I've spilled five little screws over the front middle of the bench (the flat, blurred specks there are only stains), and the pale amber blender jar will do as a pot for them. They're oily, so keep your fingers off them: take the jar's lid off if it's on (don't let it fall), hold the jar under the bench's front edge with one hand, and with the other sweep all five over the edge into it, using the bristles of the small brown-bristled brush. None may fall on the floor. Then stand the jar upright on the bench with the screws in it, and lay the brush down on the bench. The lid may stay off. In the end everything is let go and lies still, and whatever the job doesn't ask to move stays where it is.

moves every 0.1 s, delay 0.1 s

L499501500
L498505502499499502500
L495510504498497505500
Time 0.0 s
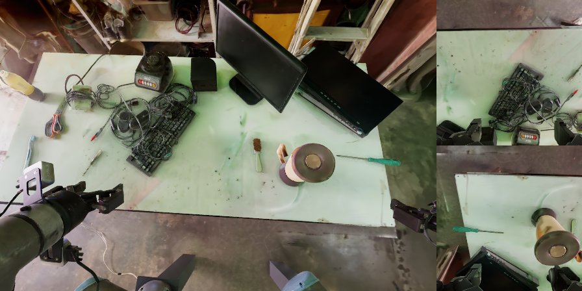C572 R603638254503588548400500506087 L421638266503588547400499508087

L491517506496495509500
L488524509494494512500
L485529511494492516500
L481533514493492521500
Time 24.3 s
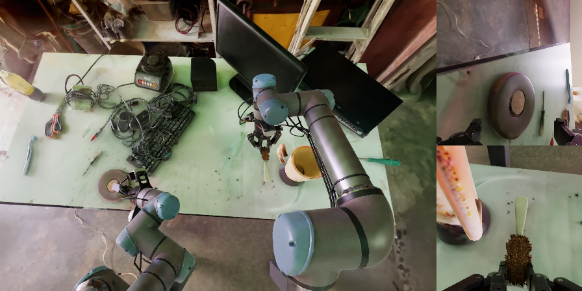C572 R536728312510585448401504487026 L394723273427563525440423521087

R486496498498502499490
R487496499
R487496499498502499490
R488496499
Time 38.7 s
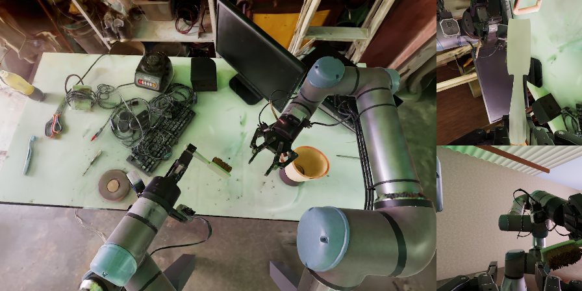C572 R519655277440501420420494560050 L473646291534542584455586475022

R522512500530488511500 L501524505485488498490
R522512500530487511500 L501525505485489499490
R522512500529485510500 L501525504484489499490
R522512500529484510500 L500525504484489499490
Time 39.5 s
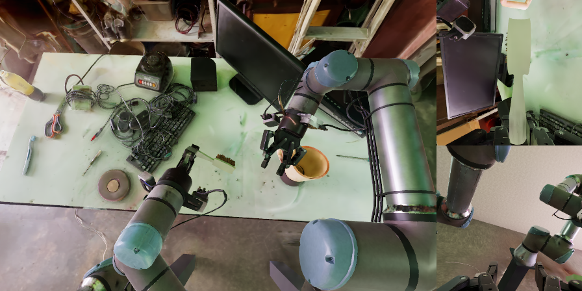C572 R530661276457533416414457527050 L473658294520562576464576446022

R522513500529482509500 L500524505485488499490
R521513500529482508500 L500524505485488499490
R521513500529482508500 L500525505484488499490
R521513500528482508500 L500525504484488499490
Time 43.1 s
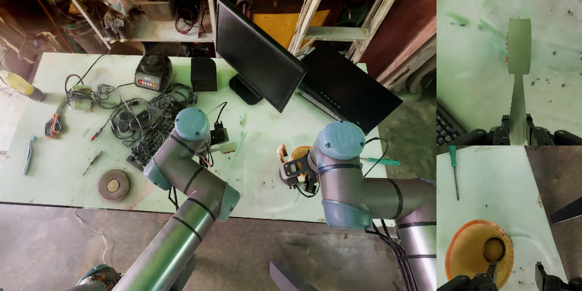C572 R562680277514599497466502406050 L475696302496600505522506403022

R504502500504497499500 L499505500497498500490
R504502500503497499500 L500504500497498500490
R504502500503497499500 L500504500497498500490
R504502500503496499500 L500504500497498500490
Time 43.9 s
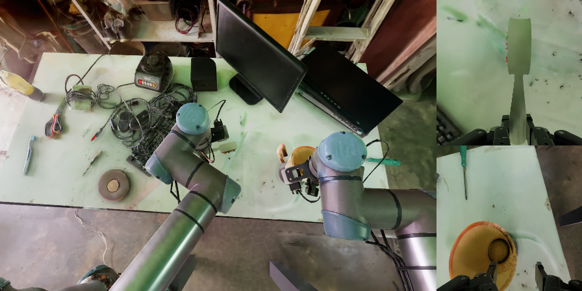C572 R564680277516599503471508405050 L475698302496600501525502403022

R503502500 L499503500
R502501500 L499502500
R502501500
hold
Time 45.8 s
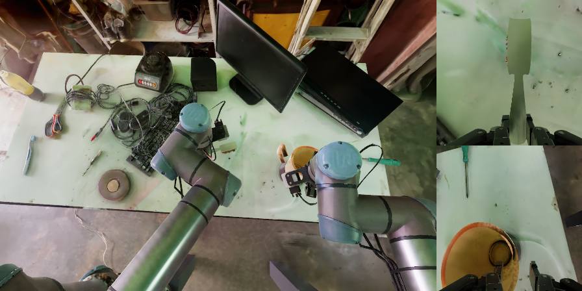C572 R566689277516599506473510404036 L475706304497600499526500403022

R503523501 L500523505
R502520501 L501523506
R502517501 L501522506
R502513501499500500464 L501522506
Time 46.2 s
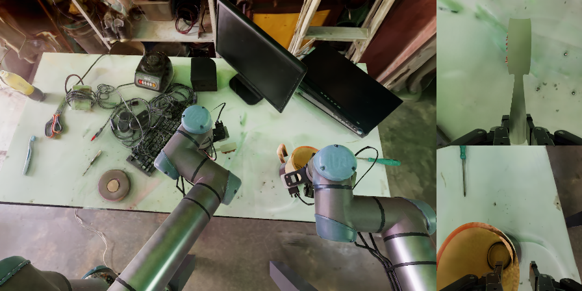C572 R566694277516599506473510404036 L475711305497600499526500403022

R501509500499500500464 L501522505
R501506500500500500464 L500523505
R500504500 L500522505
R500503500500500500474 L500518504
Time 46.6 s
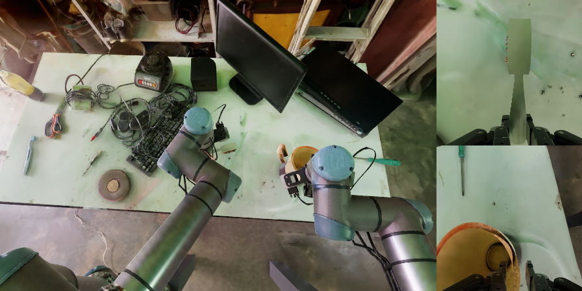C572 R567696277516599506473510404012 L476716307497600499526500403022

R500502500500500500488 L500517504
R500502500 L500516504
R500502499499500500495 L500514503
R500498499499500500495 L500514503500499500490
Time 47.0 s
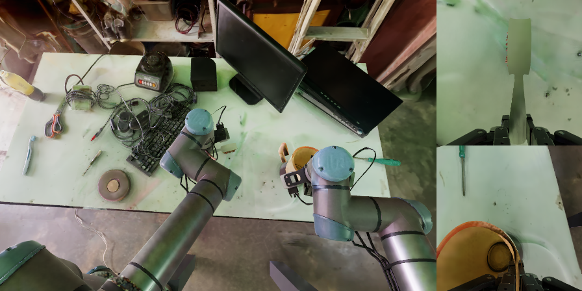C572 R567696278516598506473511404005 L476720308497600499526500403022

R499495499 L500513503
R499493499 L500513503
R499490500 L500512502
R500488501 L500511502
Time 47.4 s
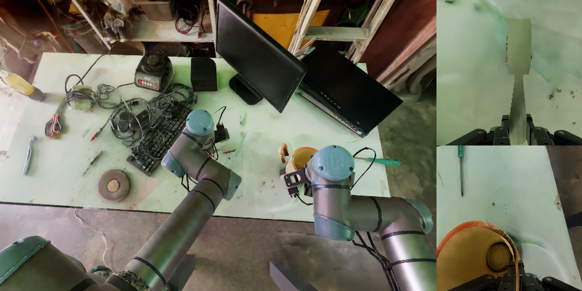C572 R567695277516599505473509404005 L476723308497600499527500404022

R500488502 L500510502
R500488502 L500509502
R500488501 L500509502
R499489501 L500508501
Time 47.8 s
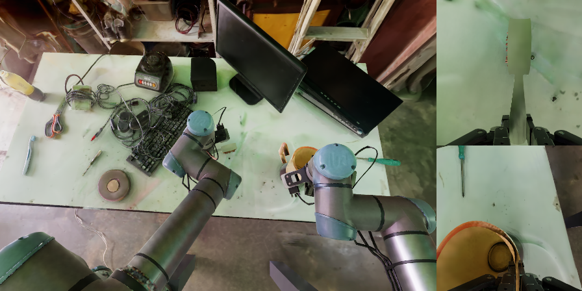C572 R567693277516599505473509404005 L476725309497600499527500404022

R499490501 L500507501
R499491501 L500506501
R500492501 L500506501
R500492501 L500505501
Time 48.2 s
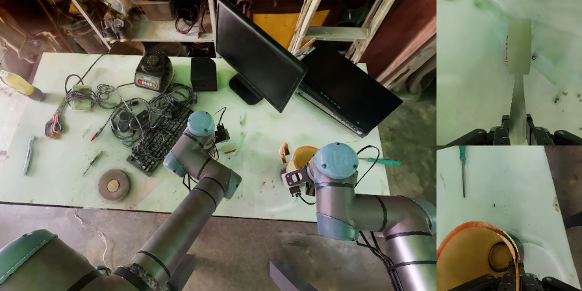C572 R567692277516599505473509404005 L476726309497600499527500404022

R500492501 L500505501
R500492502 L500505501
R499492502 L500505501
R499492502 L500505500
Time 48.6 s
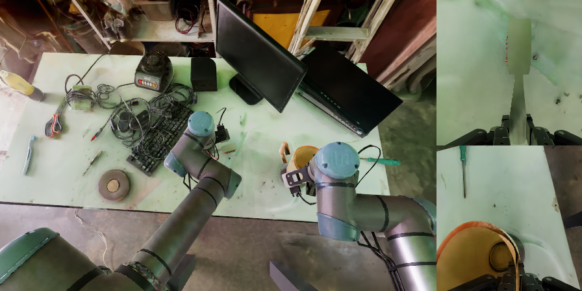C572 R567691277516599505473509404005 L476727310497600499527500404022

R499492501 L500505500
R500493501 L500505500
R500493501 L500505500
R500493501 L500505501
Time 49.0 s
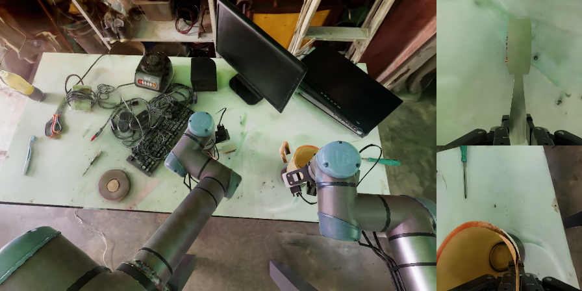C572 R567690277516599505473509404005 L476728310497600499527500404022

R500492501 L500505501
R499493501 L499504501
R499494501 L499503500
R499495501
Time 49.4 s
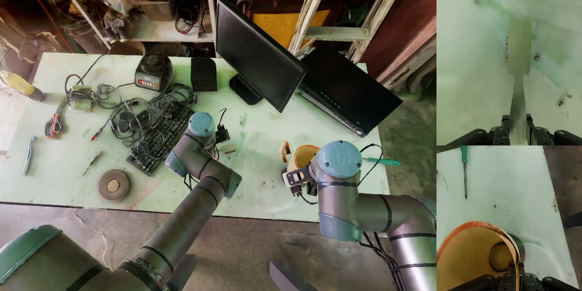C572 R567689277516599505473509404005 L476729310497600499527500404022

R500496501
R500496501
R500497501
R500498501
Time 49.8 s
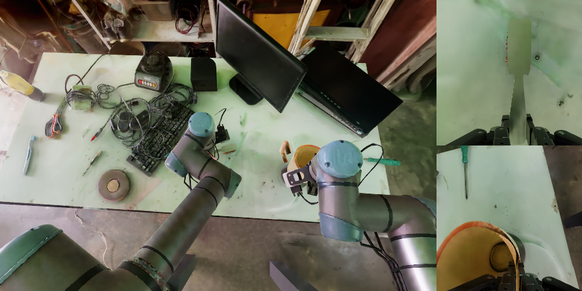C572 R567688277516599505473509404005 L476729310497600499527500404022

hold
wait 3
R493500496500499500495
R475499485500495500495
R449498467501489500495
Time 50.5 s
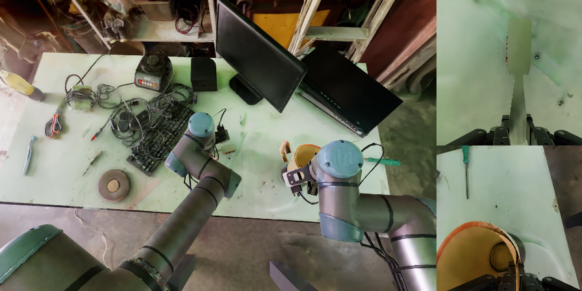C572 R566687277516599506474510404005 L476730310497600499527500404022

R421499442501483500495
R400500416501476500495
R417501427501480500495
R413503407501476500495
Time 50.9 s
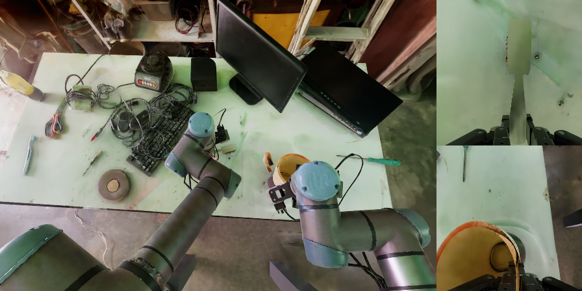C572 R546687264515598509488511401005 L476730310497600499527500404022

R415505390501473500495
R434505408501478500495
R437508392501475500495
R446511383501473500495
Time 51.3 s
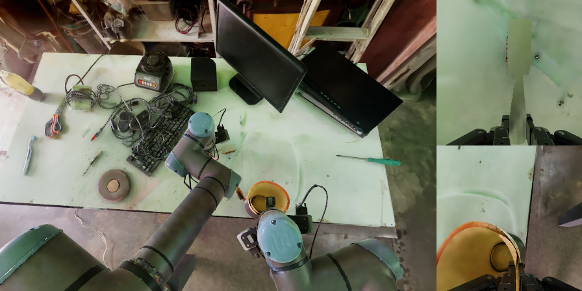C572 R527687241513598513508512401005 L476730310497600499527500404022

R460510405501478500495
R467513399501477500495
R477514403501478500495
R483514409501479500495
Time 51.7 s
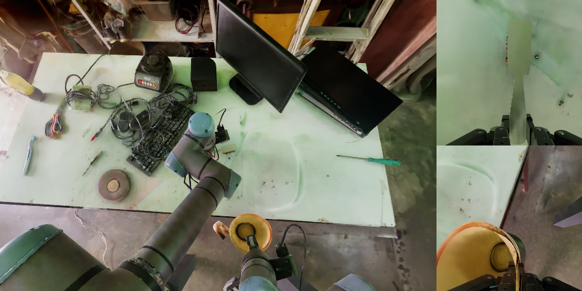C572 R517689216509598517527514405005 L476730310497600499527500404022

R490513426501483500495
R495510450500488500495
R499507470500493500495
R500504484500497500495
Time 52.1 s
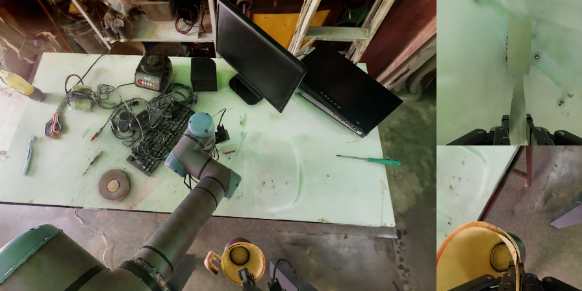C572 R514692200507598519540515409005 L476730310497600499527500404022

R501503492
R501502496
R501502498
R501502499
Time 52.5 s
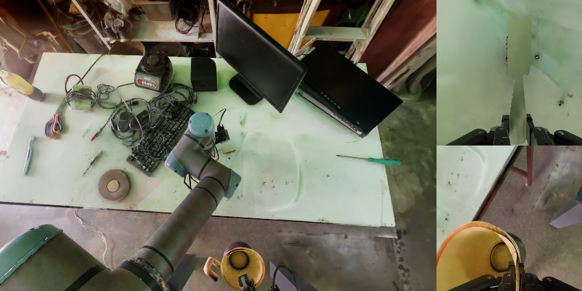C572 R514692198506598519541515410005 L476730310497600499527500404022

hold
hold
hold
hold
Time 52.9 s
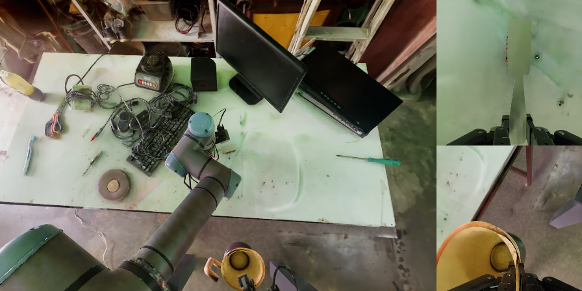C572 R514693198507598519541515410005 L476730310497600499527500404022

hold
R499502502
R496507505
R492516511
R487528517
R483541523
R481553527
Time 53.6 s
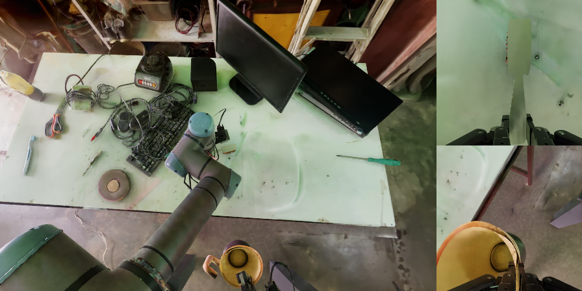C572 R512697201507598519540515410005 L476730310497600499527500404022

R481564529
R482573530
R485581528
R490586525
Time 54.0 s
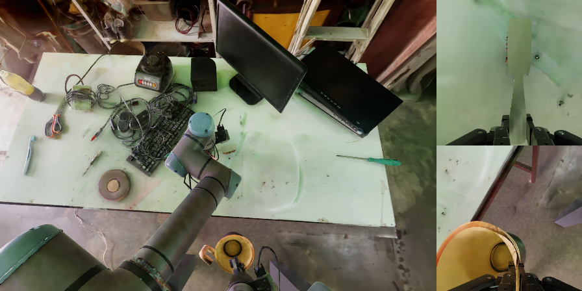C572 R508713208507598519540515410005 L476730310497600499527500404022

R495589520
R501590515
R506587509
R511583503
